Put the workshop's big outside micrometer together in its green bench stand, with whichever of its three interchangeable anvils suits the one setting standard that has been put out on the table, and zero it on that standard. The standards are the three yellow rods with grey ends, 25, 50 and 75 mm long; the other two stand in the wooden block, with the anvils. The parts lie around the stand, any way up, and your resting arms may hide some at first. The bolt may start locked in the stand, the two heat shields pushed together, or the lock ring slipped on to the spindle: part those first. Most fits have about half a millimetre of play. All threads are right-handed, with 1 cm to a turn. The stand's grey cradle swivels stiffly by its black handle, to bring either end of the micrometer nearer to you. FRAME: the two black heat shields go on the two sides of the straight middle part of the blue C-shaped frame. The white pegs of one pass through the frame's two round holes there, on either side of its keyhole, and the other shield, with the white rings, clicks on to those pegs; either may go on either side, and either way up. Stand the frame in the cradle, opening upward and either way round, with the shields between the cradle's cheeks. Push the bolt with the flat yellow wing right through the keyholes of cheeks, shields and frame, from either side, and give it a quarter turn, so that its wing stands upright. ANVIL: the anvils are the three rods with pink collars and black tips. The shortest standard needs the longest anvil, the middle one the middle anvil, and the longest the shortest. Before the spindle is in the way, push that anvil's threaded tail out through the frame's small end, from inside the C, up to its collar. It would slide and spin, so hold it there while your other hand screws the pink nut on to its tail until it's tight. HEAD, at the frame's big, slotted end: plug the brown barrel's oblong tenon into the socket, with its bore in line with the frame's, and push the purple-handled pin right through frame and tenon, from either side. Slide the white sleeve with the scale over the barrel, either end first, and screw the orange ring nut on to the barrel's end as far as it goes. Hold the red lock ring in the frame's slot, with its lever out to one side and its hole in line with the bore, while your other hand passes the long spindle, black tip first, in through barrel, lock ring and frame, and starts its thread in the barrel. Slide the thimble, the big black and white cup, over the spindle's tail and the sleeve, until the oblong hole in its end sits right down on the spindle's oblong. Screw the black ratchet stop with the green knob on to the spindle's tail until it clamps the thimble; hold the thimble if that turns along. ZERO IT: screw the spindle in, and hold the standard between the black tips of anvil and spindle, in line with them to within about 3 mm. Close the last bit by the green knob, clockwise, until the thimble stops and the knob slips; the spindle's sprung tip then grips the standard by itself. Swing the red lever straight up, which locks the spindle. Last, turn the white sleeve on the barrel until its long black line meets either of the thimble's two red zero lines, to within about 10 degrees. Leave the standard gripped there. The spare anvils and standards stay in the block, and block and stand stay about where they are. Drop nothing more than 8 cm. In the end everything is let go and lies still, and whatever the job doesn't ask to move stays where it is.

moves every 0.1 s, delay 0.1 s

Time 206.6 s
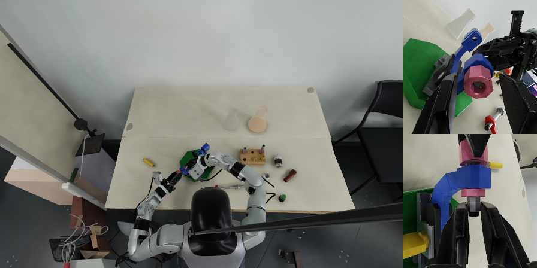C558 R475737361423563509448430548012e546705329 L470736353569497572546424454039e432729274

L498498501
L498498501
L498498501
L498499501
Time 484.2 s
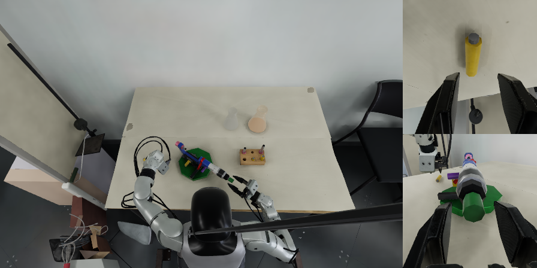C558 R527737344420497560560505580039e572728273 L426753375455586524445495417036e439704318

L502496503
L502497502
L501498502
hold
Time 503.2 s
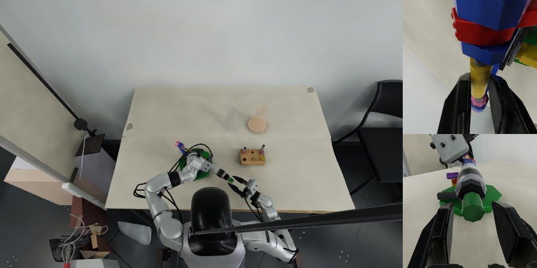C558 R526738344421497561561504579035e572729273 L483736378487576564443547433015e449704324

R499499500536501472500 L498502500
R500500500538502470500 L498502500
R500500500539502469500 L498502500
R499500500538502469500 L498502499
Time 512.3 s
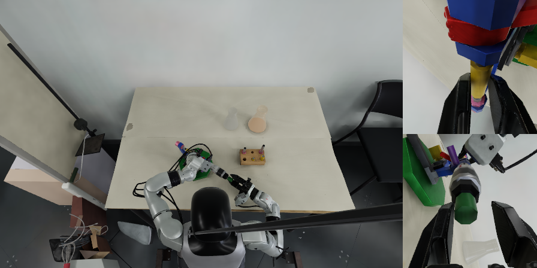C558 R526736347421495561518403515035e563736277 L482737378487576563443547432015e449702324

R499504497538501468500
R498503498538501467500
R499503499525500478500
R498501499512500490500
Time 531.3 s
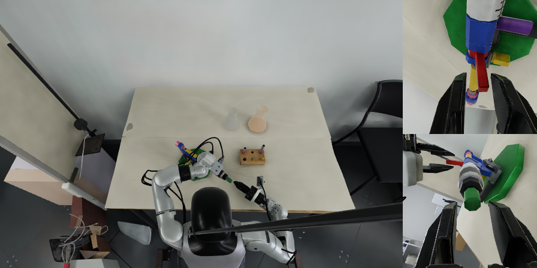C558 R531737341420499560525590535029e571729272 L494725365481588543442526423023e460690327

L501491493
L497501498
L498500500
L498500500
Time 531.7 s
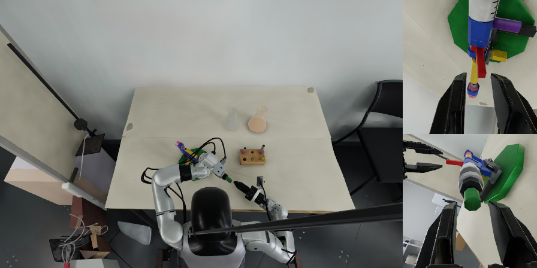C558 R531737341420499560525590535029e571729272 L495721363482588543441526423023e460686327

hold
hold
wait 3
L488492507501497497500
L477486514501495495500
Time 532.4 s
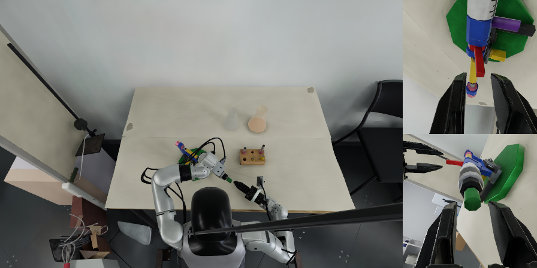C558 R531737341420499560525590535029e571729272 L494721363481588543443525422023e459686326

L473482517502495493500
R505502503503499495500 L473483515501496493500
R510503505506499491500 L471483513501496492500e476488486
R514505507508499488500 L471483512502496492500e478486485
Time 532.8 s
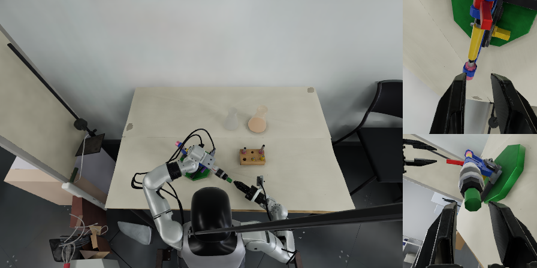C558 R531737341419500559526589537029e571729272 L483715368484588544451532419023e451684323

R513503509508500487500 L470484509502496493500
R510502510508500487500 L470486508502497493500
R508500510508499487500 L470482508503497492500
R505498511508499487500 L471479506504497491500
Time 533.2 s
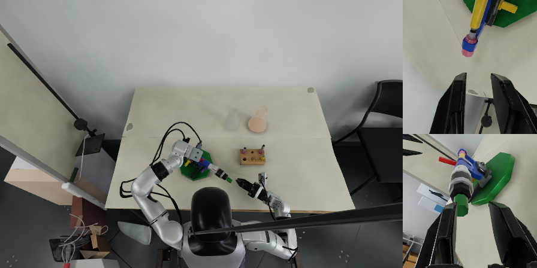C558 R534737344418505558538580546029e573728275 L470708371489588547459539417023e443680317

R502497512508499487500 L470480504505497492500
R499497512508500487500 L471481503505498492500e484495481
R494494514509499485500 L483489502503500495500e491494488
R490490516511499483500 L495498501
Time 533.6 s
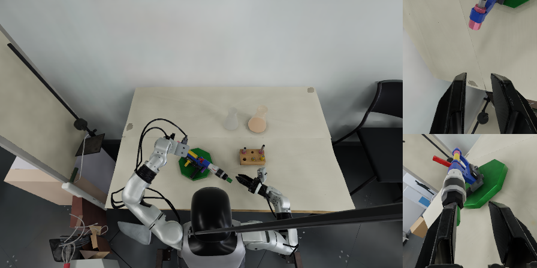C558 R534736349419511557548569555029e574727279 L459700372495585553468549419023e437679311

R485487517512498481500 L501504501
R482487517512499481500 L502502501
R478486517511499480500 L502501501
R475487516510499480500 L502501501
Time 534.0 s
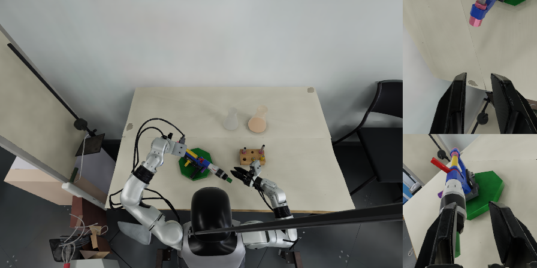C558 R528730355421518558558548565029e575726286 L458700372496585553468549419023e436679310

R473488515510498480500
R472490514511499481500
R472492512511499481495
R471493511511499480495
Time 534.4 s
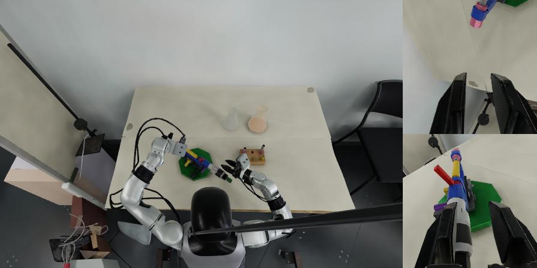C558 R517724360424526559565524573029e573724297 L458700373496585553467549419023e437678310

R471495509510499480500 Le501494497
R473498507510500481500 Le501494497
R483501504506501487500
R486503502506501488500 L498502500
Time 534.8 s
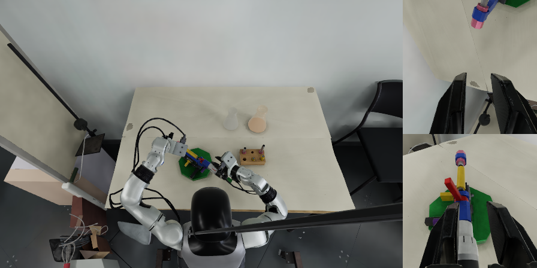C558 R507721362428534561565499576025e569721307 L459700373496585553467548419023e437677310

R487502502507500488500
R485500502508500488500
R491501503505501492500
R493502502505501493500
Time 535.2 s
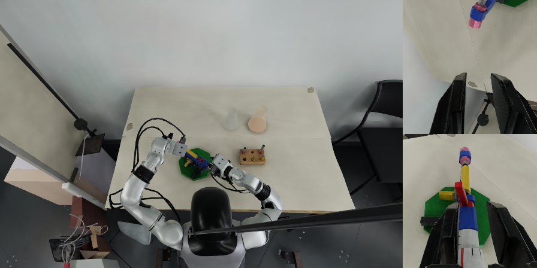C558 R501722361432538563563486576025e565720312 L458701373496585552467548419023e437677310

R495501502505501494500
R494500501506500493500
R494500501505500493500
R494500501505500494500
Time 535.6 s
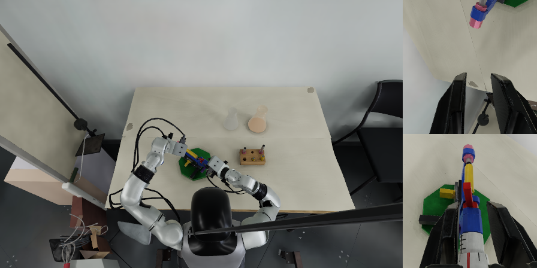C558 R499723361434540564561478576025e563720314 L459700373496585552467548419023e437677309

R494501501505501494500
R497500502504501496500
R499498503503501497500 Le501495497
R501497504503501499500 Le501495497
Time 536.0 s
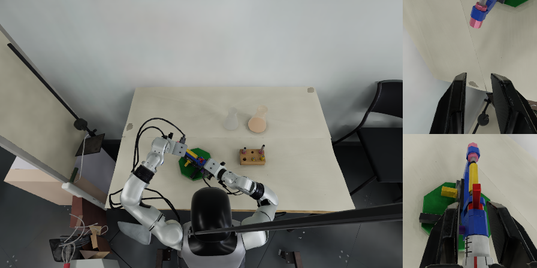C558 R497724360436541565559472576025e562720316 L459700373496585553467549419023e437677309

R501496504503501499500 L499503499
R501496504 L499503499
R501496504 L500500500
R501497503
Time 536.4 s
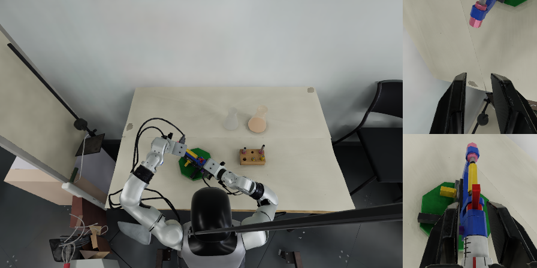C558 R497724360436541566559470575025e561720316 L458700373496585552468548419023e437676309

R501498502
hold
hold
hold
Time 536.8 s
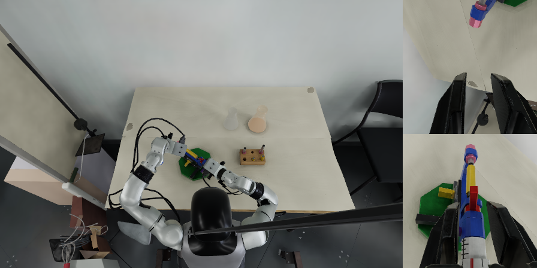C558 R497724360437540566559470575025e561720316 L458700373496585552468548419023e437676309

hold
hold
R495504508
R490507513501501500500
R488510514
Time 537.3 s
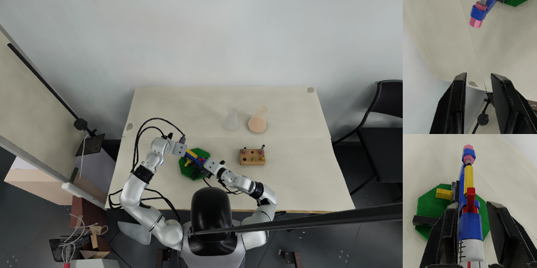C558 R496724362437540567560469574025e561719317 L458700373496585552467548419023e437676309

R491508509
R493506507
R493504504
R494503503
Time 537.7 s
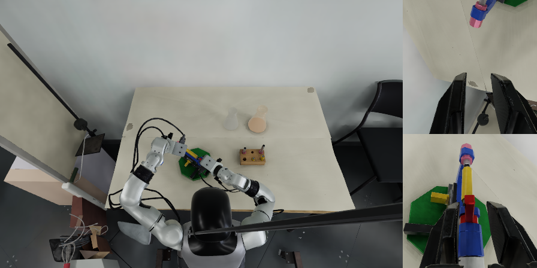C558 R493727366438540568560468573025e558720318 L458700373496585552467548419023e437676309

R496501501
R496500500500500500475
R497500499500500500475
R498499499500500500489
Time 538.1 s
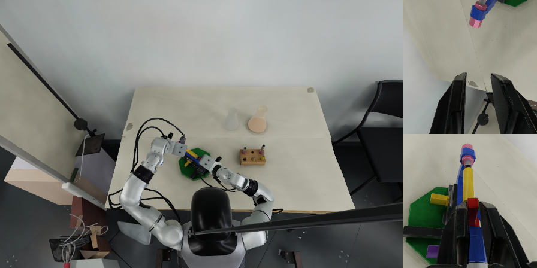C558 R492727367438540568560469573010e557720318 L458700373496585552467548419023e437676309

R499499499500500500492
R499499499500500500492
R499499499500500500492
R500499500496499504492
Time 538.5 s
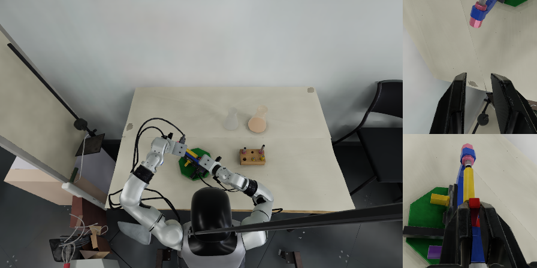C558 R492727367438540568560468573008e557720319 L458700373496585552467548419023e437676309

R501499502492499508492
R502498503489499511492
R502498503488499512492
R502498502487499512492
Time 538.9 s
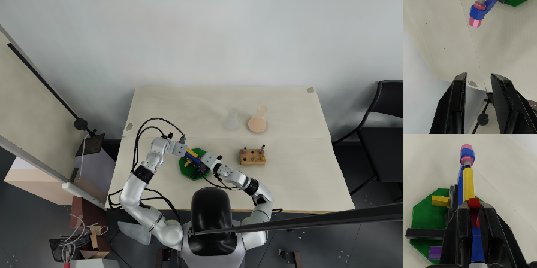C558 R493727368436541565562479575008e557720318 L458700373496585552467548419023e437676309

R502498503487499512493
R502499502487499512493
R502499502488499511493
R501499501492499508493
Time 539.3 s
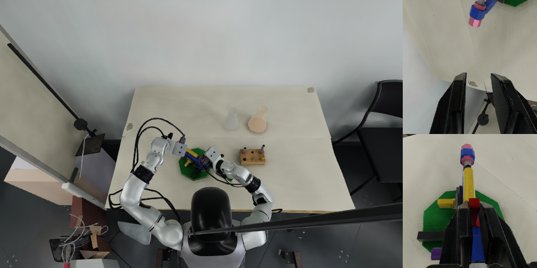C558 R494727369431543559564497577008e558720318 L458700373496585552467548419023e437676309

R499499500496499505493
R499499499498499503493
R499499499
R498499498
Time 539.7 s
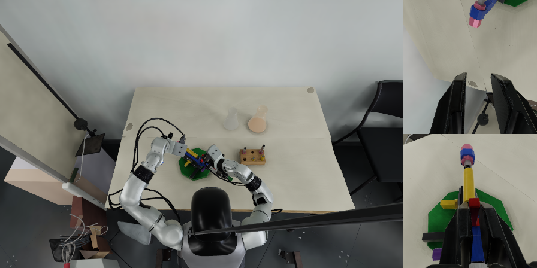C558 R495727370429543556564504577008e558720318 L458700373496585552467548419023e437676309

R498500498
R498499498
R498499499
R498500499
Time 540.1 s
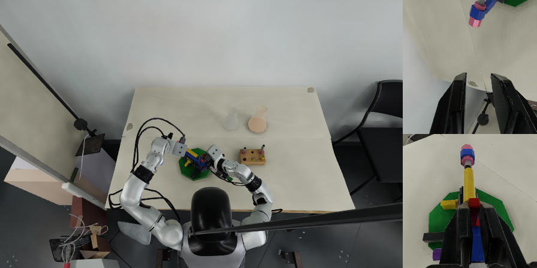C558 R495727370429543556564505577008e558720318 L458700373496585552467548419023e437676309

R499500499
hold
hold
hold
